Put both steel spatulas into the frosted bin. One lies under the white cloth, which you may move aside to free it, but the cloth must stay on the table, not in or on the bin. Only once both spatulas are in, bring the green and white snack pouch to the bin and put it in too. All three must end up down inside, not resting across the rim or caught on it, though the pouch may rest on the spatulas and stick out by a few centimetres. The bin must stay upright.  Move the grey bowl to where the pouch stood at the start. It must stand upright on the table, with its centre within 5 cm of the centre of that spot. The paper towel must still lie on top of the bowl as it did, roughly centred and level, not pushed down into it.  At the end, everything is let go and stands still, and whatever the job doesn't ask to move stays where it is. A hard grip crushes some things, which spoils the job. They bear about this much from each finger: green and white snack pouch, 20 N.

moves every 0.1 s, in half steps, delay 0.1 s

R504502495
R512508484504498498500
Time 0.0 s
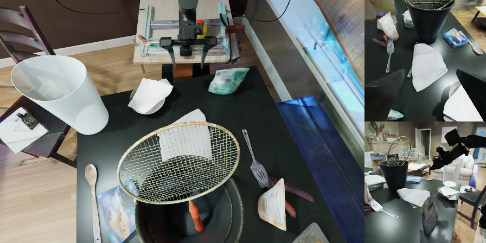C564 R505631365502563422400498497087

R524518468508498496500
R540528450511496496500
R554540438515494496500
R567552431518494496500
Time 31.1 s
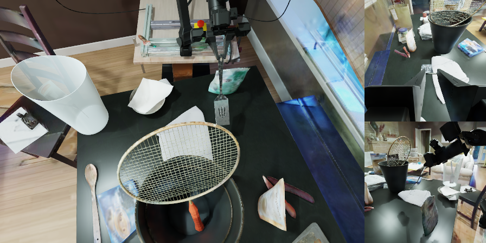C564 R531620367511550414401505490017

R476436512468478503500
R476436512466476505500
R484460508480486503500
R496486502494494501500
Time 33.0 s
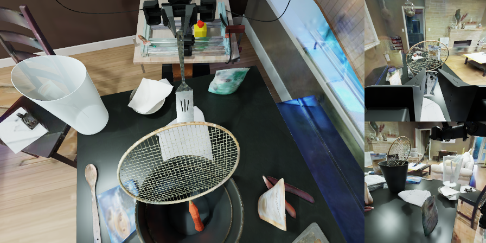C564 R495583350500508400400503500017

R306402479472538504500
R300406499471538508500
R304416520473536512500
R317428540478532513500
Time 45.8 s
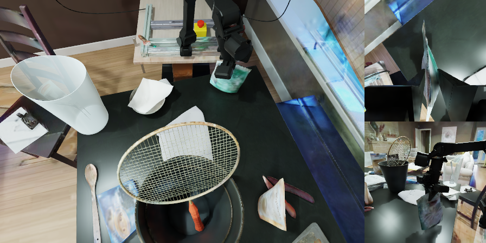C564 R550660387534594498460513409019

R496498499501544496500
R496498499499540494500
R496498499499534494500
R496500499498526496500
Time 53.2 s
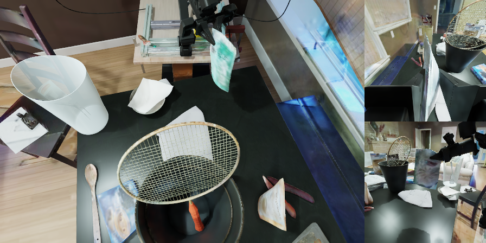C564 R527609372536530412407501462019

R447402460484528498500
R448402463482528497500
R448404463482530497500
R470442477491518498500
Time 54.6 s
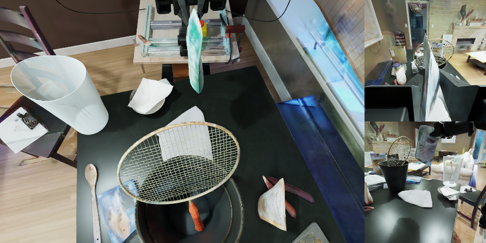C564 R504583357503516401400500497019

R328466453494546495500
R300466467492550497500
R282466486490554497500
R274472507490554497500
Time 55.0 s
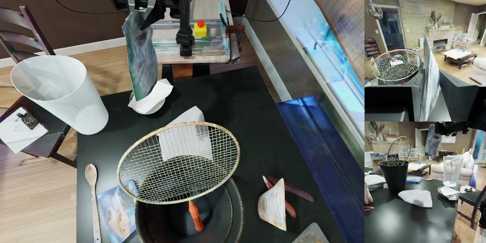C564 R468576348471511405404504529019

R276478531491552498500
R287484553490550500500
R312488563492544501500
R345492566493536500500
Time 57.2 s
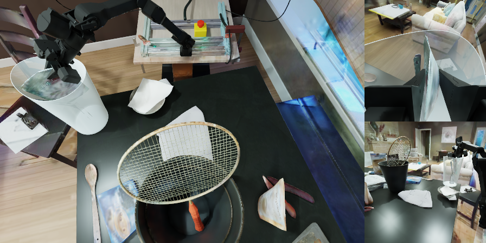C564 R383630358425552459444482581019

hold
hold
R503500500498500499516
R503500500498500499516
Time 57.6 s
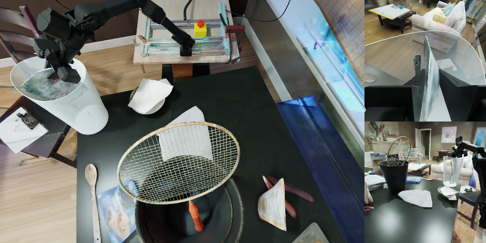C564 R383630358425552459444482581022

R489474504494506511509
R478448506490510523500
R474434508488514529500
R476430512487514528500
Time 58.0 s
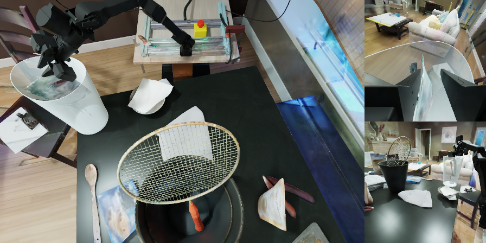C564 R381623359419543461449481584033

R499430512483508522495
R520426513481500516495
R551434506482486504494
R569444502484476495500
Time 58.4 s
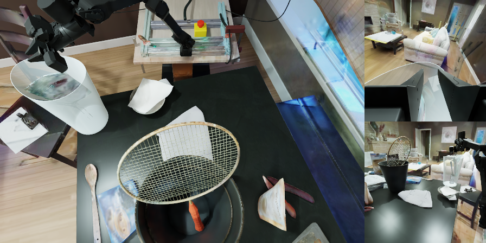C564 R381609361413527460455484588026

R578452496483470490495
R578454496484470488500
R580454497486470489500
R578450499484472491500
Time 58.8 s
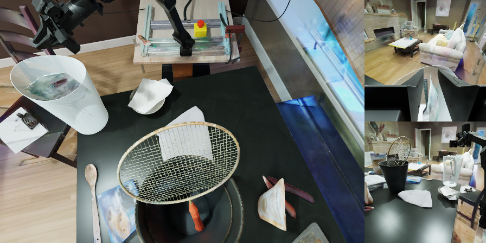C564 R396598361424526441438497578023

R547472498490484493500
R517492498495494496500
hold
R498504499
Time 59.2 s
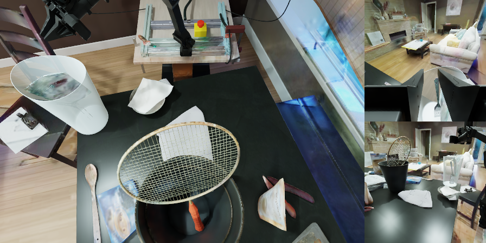C564 R405593360431525432431505572023

hold
hold
hold
hold
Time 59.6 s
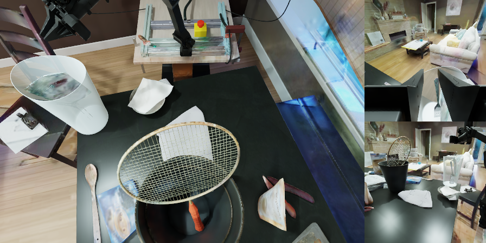C564 R405592360431525432431505572023

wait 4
R526534492507498488500
R583604483521496458500
R633658490536498439500
R622634504533500450500
R560562507517500478500
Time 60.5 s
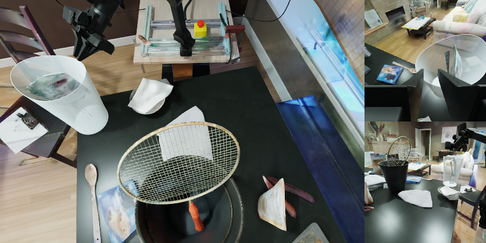C564 R423613359443554437432512572023

R511510506
R499496502
R499496502
hold
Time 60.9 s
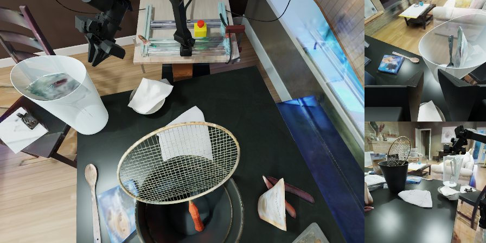C564 R427618360446560440433513573023

R502494501
hold
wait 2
R507524490505502494500
R534590465520504477500
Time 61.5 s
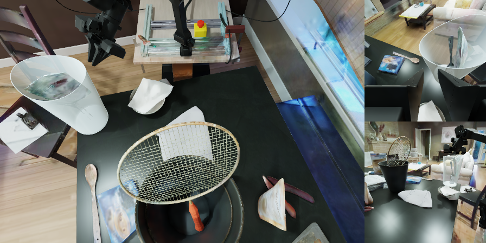C564 R427617360446560440433513573023

R575668444542506461500
R617726445563508453500
R646740470577510461500
R654722501584510475500
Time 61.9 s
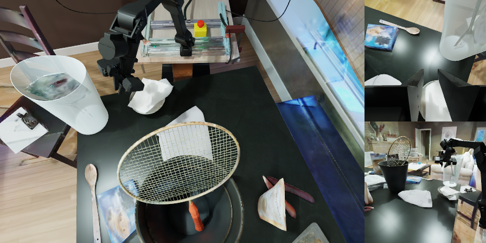C564 R445651351462586467439504579023

R642680527580508493500
R609628538565504504500
R566570529540500507500
R525528514515500504500
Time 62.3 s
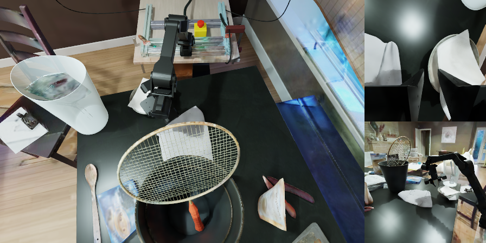C564 R471683356466593514442467574023

R503506502
hold
hold
hold
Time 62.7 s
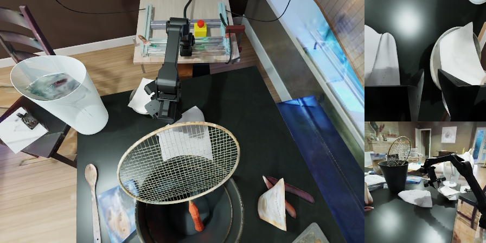C564 R473685357465592518442464573023

hold
R492520504
R476558512
R471570516502500501500
R483542510
R496510502
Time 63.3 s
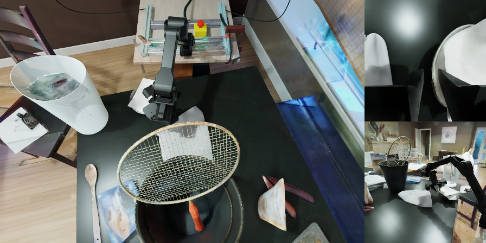C564 R469694359465592517442464573023

hold
hold
hold
hold
R500500500503500500477
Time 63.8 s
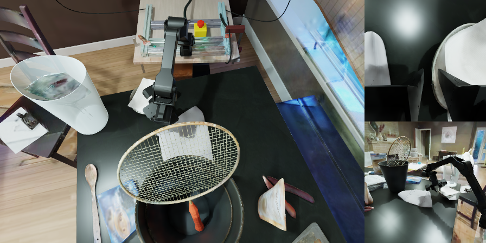C564 R469695359464592517442464573023

R500500500503500500477
R514460501500492500492
R529422502500482500500
R549408495500472500500
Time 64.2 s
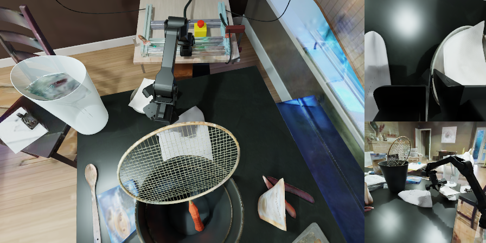C564 R470691359464592517440463571004

R562414494500466500500
R569424495500464500497
R570426493500464500497
R542454494499478502497
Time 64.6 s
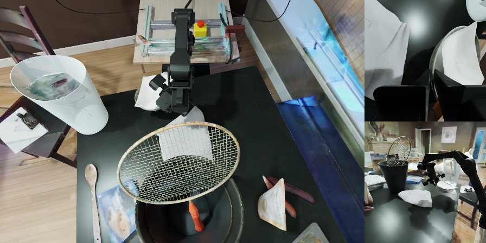C564 R483674358462592508425464555004

R513482500500492500497
R496500502
hold
hold
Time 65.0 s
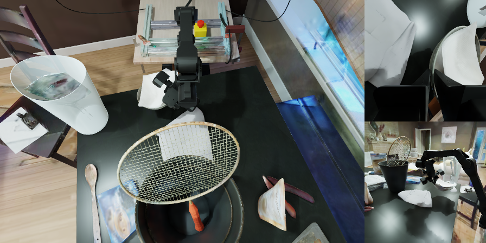C564 R486670358461592506421464550004

hold
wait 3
R510500497
R540504497500492500497
R578508496500482500497
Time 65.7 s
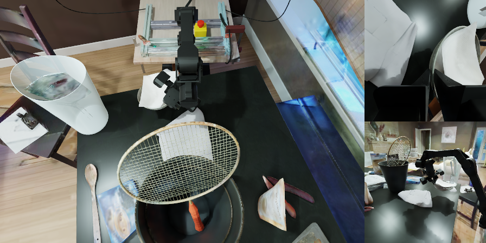C564 R488670357461592505421464549004

R614514501500472500497
R643516510500466500497
R661520526500462500497
R672522545500458500497
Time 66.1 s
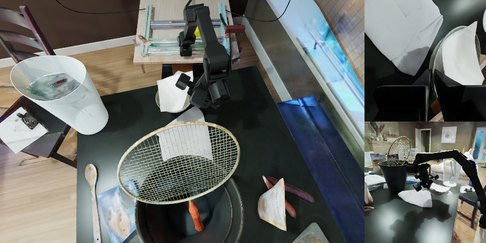C564 R512673359461592497413464532004

R676522563500454500497
R668522579500454500497
R651522592500456500497
R632520597500460500497
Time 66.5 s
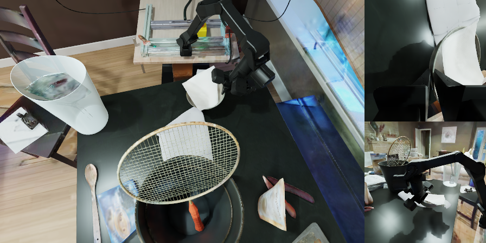C564 R546677372463592485407463503004

R610518596500464500497
R585516587500470500497
R558510569500478500497
R531506541500488500497
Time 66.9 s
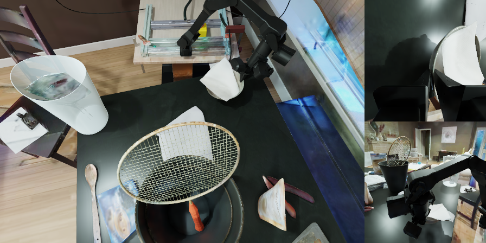C564 R566681390468592477409463482004

R511502518
hold
hold
hold
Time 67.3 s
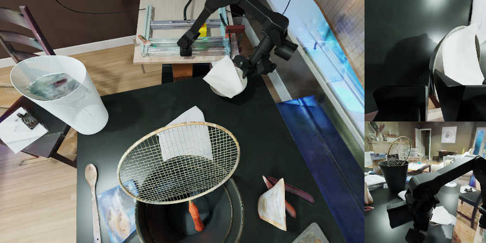C564 R569681394469592475410463478004

hold
R500512500
R498526499
R500532500
R501530498
R500526500
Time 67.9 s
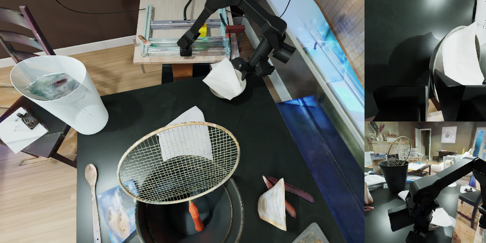C564 R569685394469592475409463478004

R500528500
R500530500
R500530500
R500532500501498498497
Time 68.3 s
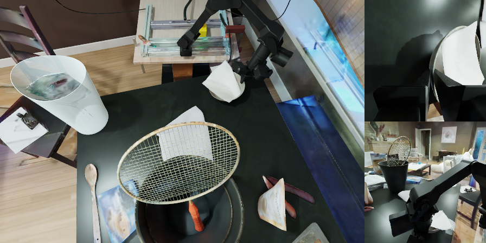C564 R569691394469592475409463479004

R500526500
R497516500502500501519
R500508500502502501519
R500504500500500500517
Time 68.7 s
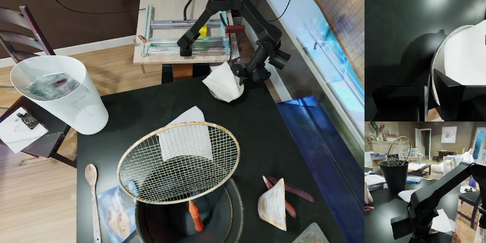C564 R568694394469592475410463478015

hold
hold
hold
hold
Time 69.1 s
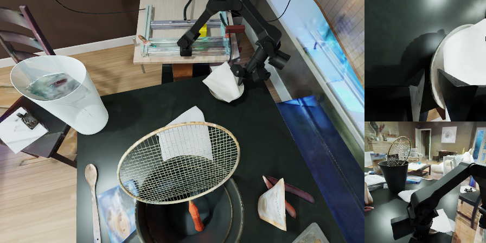C564 R568694394469592475410463478021

hold
R510468510
R518436519
R510416523
R494416521
R482416517
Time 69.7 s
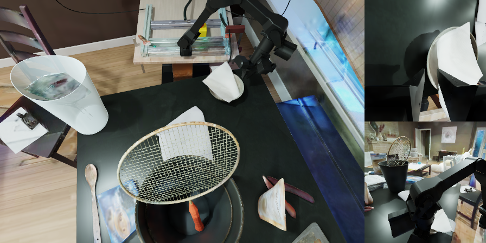C564 R570682397469592475410463477021

R478416519
R487448510
R496482505
hold
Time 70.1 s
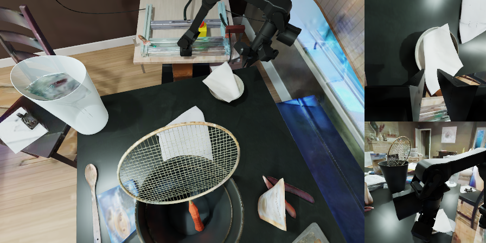C564 R568669400469592475410463478021

hold
hold
hold
hold
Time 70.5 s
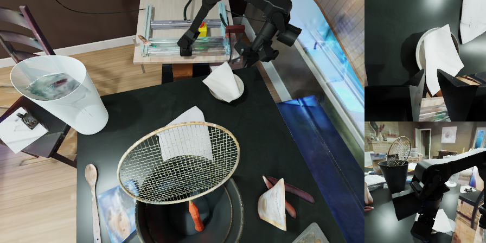C564 R568669400469592475410463478021

hold
hold
hold
hold
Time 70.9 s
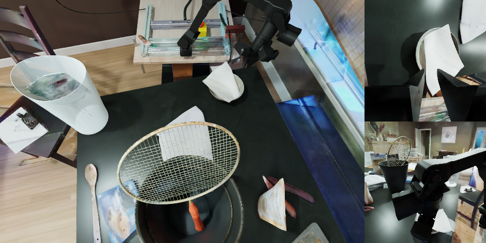C564 R568669400469592475410463478021

hold
hold
hold
hold
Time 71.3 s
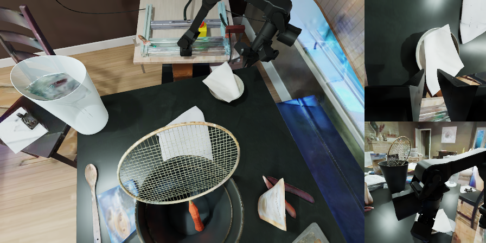C564 R568669400469592475410463478021

done
